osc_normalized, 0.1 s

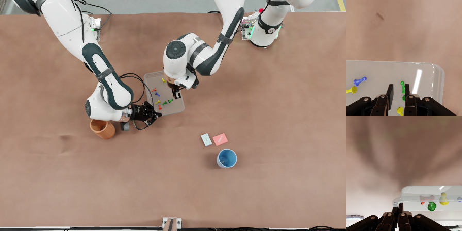R 488 -58 30, -16 73 -67, -98 -21 0, 4. L 390 21 73, -2 -2 -100, 97 23 -2, 22. Camera 866 32 1037, -35 -2 -94, 0 100 -2

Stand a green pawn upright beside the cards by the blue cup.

[0.000, 0.000, 0.000, 0.000, 0.000, 0.000, 1.00, -0.001, -0.003, -0.030, -0.002, 0.003, 0.002, 0.50]
